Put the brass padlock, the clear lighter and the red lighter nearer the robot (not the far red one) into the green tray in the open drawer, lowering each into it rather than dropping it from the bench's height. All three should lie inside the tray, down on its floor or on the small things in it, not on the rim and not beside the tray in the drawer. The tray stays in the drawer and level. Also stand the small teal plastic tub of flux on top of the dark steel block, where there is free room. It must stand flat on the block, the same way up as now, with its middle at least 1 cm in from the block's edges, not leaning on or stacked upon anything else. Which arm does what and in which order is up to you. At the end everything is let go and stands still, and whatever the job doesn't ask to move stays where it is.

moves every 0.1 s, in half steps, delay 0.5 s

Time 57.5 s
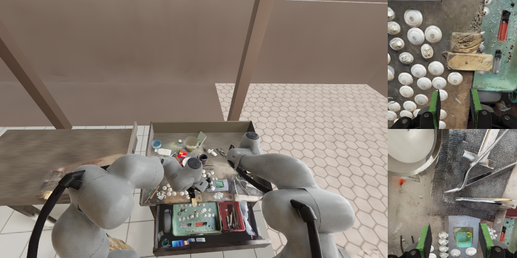C545 R577742394500600500514500401062e577617291 L500757368496600504516505401040e436618303

L490516583491504492500
L483514593492504492500
L489514580492504492500
L489516580492504492500
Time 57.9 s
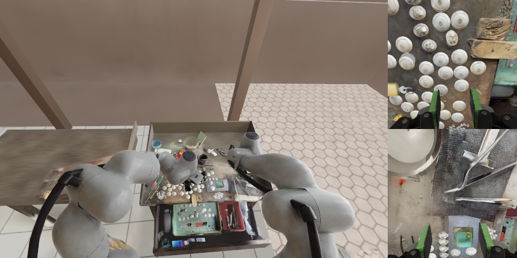C545 R577742394500600500514500401062e577617291 L494757377496600504517505402040e434619306

L491518575492504492500
L492518573492504492500
L494518569494504493500
L497520562494504493500
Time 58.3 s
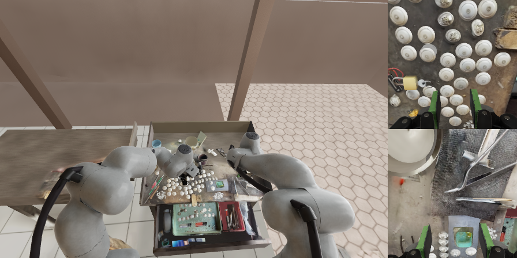C545 R577742394500600500514500401062e577617291 L488757387497600503517504402040e432621310

L504518550494506493500
L507518544494506493500
L507518540494506493500
L507516540496506494500
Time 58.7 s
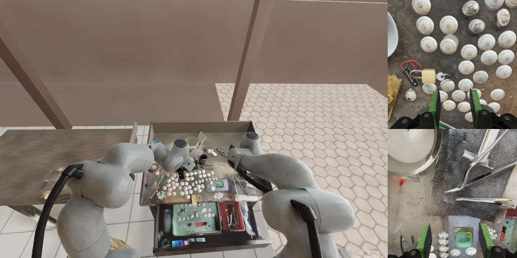C545 R577742394500600500514500401062e577617291 L484757395497600502518503402040e430623314

L504518541496506494500
L504518541496504494500
L504518541493504495500
L506518537493506495500
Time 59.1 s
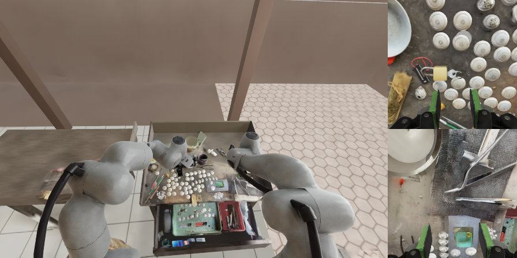C545 R577742394500600500514500401062e577617291 L481757399497600502518502402040e429625316

L510518533494506493500
L512518527496506494500
L511518525496506494500
L514518523496506494500
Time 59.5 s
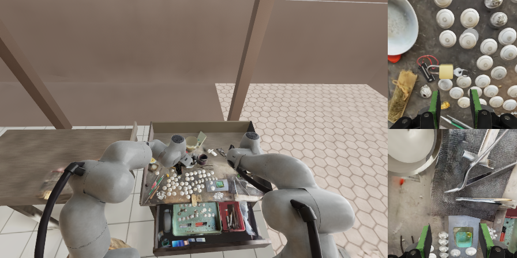C545 R577742394500600500514500401062e577617291 L480757402498600502519503402040e428626317

L514518523496506494500
L513518521496504494500
L511516516495502496500
L508510508
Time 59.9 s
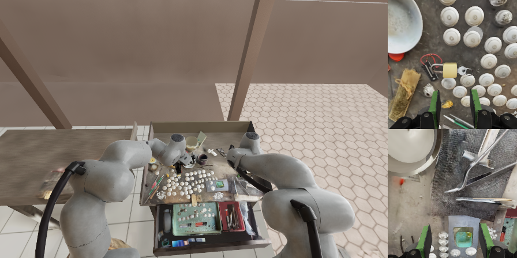C545 R577742394500600500514500401062e577617291 L479757403497600502519502402040e428627318

L505504502
L505496498
L502492495
L500492496
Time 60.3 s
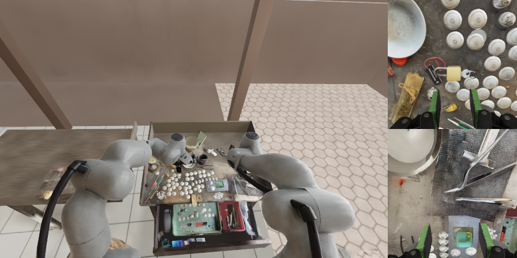C545 R577742394500600500514500401062e577617291 L480758405499600501517501401040e428628320

L496494494
L493494495
L493494495
L495494496
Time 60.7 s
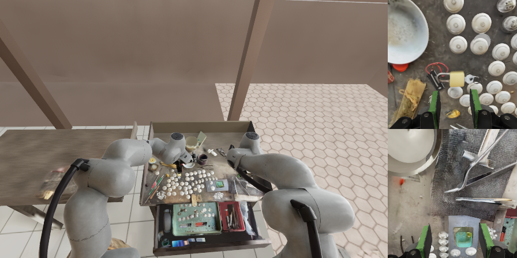C545 R577742394500600500514500401062e577617291 L481760407500600499516499401040e427631323

L495494496
L495494496
L496494494
L496496494
L498498495
L498500495
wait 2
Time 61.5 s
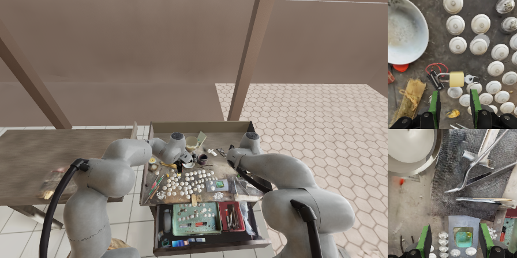C545 R577742394500600500514500401062e577617291 L481759407500600499516499401040e427630323

hold
hold
hold
L502518501501502498500
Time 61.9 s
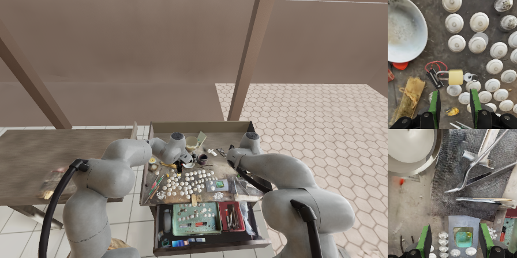C545 R577742394500600500514500401062e577617291 L481759406500600499516500401040e427630322

L504536502
L503536503
L506544507501506498500
L509550510503506499500
L512548512503506499500
L515548511
L516546514
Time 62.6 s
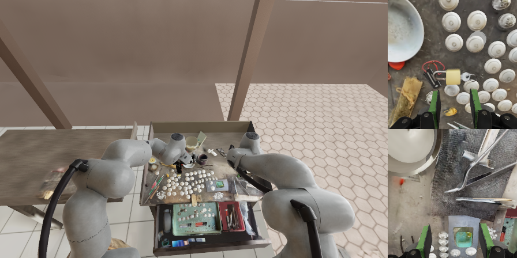C545 R577742394500600500514500401062e577617291 L480760405499600499516499401040e427630322

L516544514
L513544515
L513544515
L513544515
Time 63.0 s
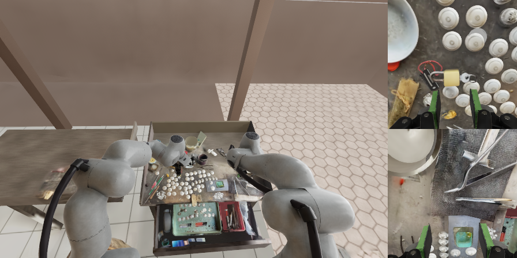C545 R577742394500600500514500401062e577617291 L479763404499600499514500401040e427630323

L515538515
L515532515
L515526515
L514524517
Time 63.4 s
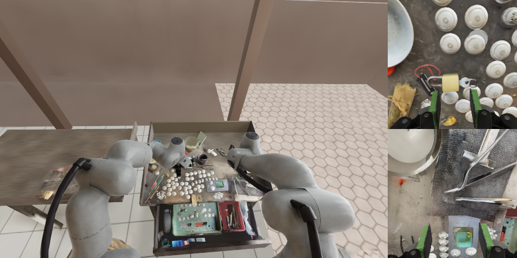C545 R577742394500600500514500401062e577617291 L480767404499600499513499401040e427632324

L514522517
L515522515
L511516514
L507510510499500497460
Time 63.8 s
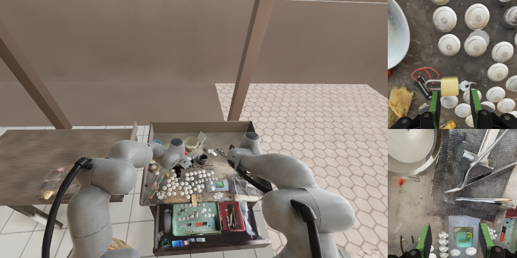C545 R577742394500600500514500401062e577617291 L479769404499600499513499401040e427633325

L501502507498500499460
L498498504500500500461
L497500492497502501476
L497500492497502501476
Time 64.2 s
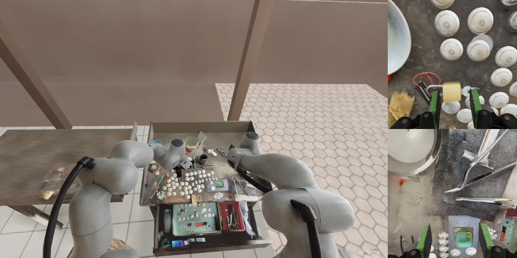C545 R577742394500600500514500401062e577617291 L481771405499600500513500401040e428634327

L497500492497502501476
L497500492
L497500492
L497500492
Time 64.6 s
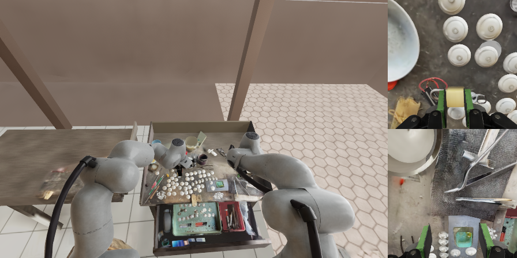C545 R577742394500600500514500401062e577617291 L482772407500600501514501401024e428636328

L497500492
L497500492
L497500492
L497500492
L499500493
L498500495
L498500495
L498500495
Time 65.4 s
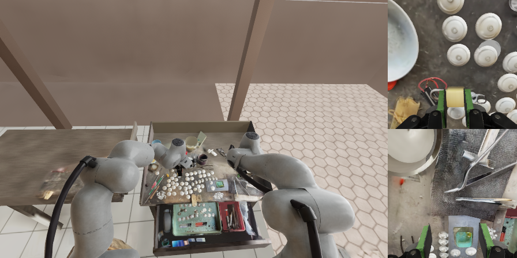C545 R577742394500600500514500401062e577617291 L482772407500600500513500401024e428636328

L498500495
L498482495
L498462495
L518444473
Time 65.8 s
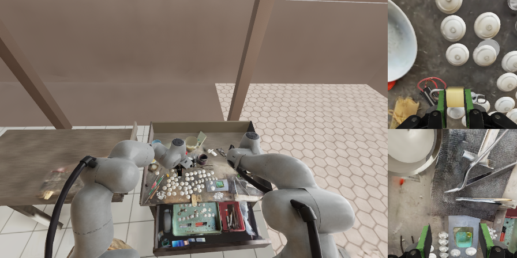C545 R577742394500600500514500401062e577617291 L481772406500600500513500401024e428636328

L537426455
L553432438
L557442425505496498490
L556458417504494500490
L540468439505492498490
L542472444505492498490
L546472444508492497490
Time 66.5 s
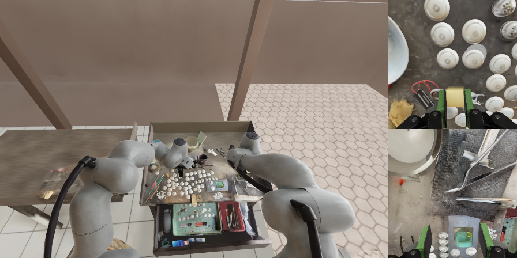C545 R577742394500600500514500401062e577617291 L485769403499600498511498401024e429635327

L556474437509492495490
L545472452509492495490
L547470448509492495490
L547470447509492495490
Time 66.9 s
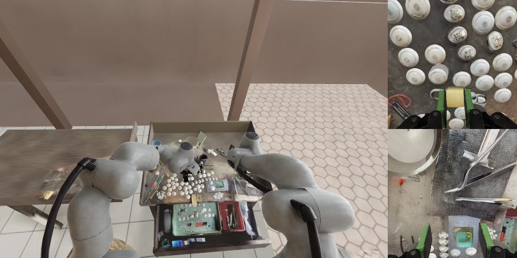C545 R577742394500600500514500401062e577617291 L493766391498600496509497400024e432630322

L555470439509492495490
L543470451506492496490
L546470450506492496490
L549470447509490495490
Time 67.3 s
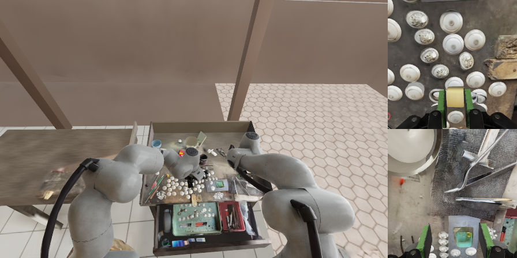C545 R577742394500600500514500401062e577617291 L500767382498600496509497400024e435629320

L555472439509490495490
L545472452509492495490
L546472450509492495490
L548472449507492494490
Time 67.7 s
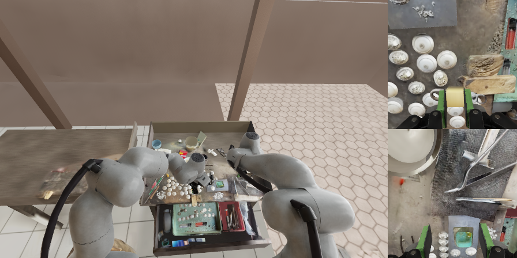C545 R577742394500600500514500401062e577617291 L507767374498600496508497400024e438627318

L557472440507492494490
L544472454507492494490
L548476451509492495490
L550480450509492495490
